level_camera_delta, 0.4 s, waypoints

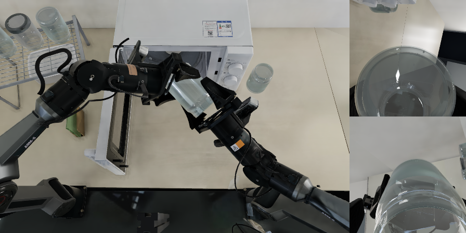R 40 497 257, -66 -27 70, -40 92 -2, 99. L 16 499 286, 84 51 20, 49 -86 17, 75. Camera 866, -2 93 38, 100 2 0

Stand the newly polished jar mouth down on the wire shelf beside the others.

R517511483498500498501 L479490517502500500459
